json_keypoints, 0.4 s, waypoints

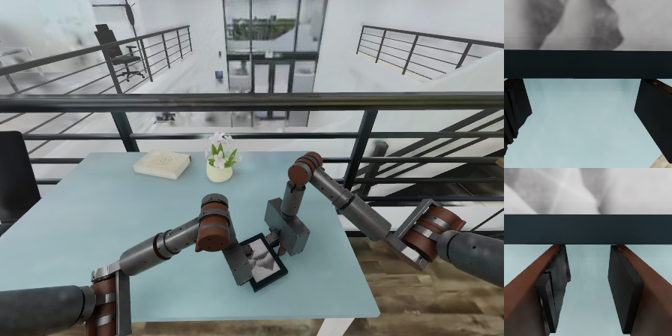R 547 -80 35, -7 12 -99, 88 47 0, 27. L 481 45 34, 6 -12 -99, -88 -47 0, 72. Base. Camera 148 -2 646, 80 1 -60, 1 -100 0
{"right": {"points": [555.0, -94.2, 153.9, 526.6, -90.9, 35.1, 567.6, -68.8, 35.0]}, "left": {"points": [473.0, 59.3, 152.8, 440.2, 23.5, 33.8, 521.3, 67.0, 34.0]}, "base": [0.0, 0.0, 0.000]}

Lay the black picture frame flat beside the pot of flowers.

{"right": {"points": [555.0, -94.3, 183.4, 526.7, -90.5, 64.6, 567.2, -68.7, 64.5]}, "left": {"points": [472.5, 59.7, 182.2, 440.0, 23.7, 63.2, 521.0, 67.2, 63.5]}}
